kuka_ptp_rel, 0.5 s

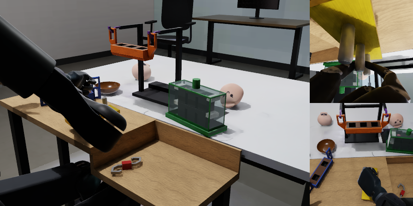R joints -40 -17 71 -30 -103 10 70, 379 -17 71, 66 -31 -69, 43 90 0, 10, tips -3 99 167, -3 129 181, -15 93 120, -33 96 122, -55 97 119. L joints 15 22 13 -21 -21 -13 -13, 320 254 167, 38 -91 14, 84 40 36, 90, tips -3 89 162, -3 198 157, 8 104 106, 27 105 107, 46 109 110. Camera -155 -801 418, 67 66 -34, 70 -72 -1

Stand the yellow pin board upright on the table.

R: PTP_REL {A1 11.21, A2 9.64, A3 -11.07, A4 6.00, A5 -10.48, A6 -11.32, A7 -0.42}
R: GRIP(0.0)
